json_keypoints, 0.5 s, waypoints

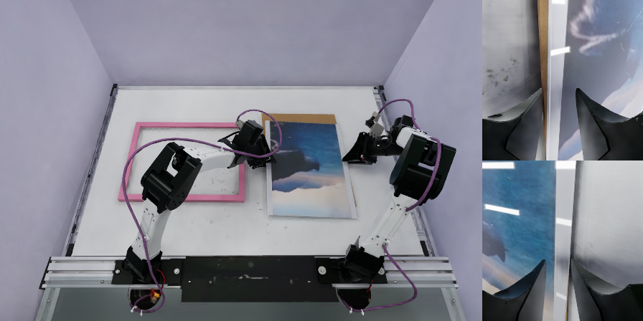R 389 -367 23, 40 59 -70, 5 -78 -63, 25. L 377 -78 25, 43 -55 -72, 4 -78 62, 32. Camera -156 28 934, 51 0 -86, 0 -100 0
{"right": {"points": [340.7, -437.5, 107.2, 387.5, -349.3, 37.1, 389.6, -384.0, 9.1]}, "left": {"points": [325.3, -12.8, 110.9, 378.5, -98.5, 40.9, 376.4, -58.1, 8.9]}}

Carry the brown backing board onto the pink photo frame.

{"right": {"points": [331.4, -428.2, 104.0, 373.2, -339.3, 31.1, 373.5, -376.9, 1.2]}, "left": {"points": [324.9, -9.9, 98.6, 375.4, -96.9, 29.4, 374.0, -63.1, 0.3]}}
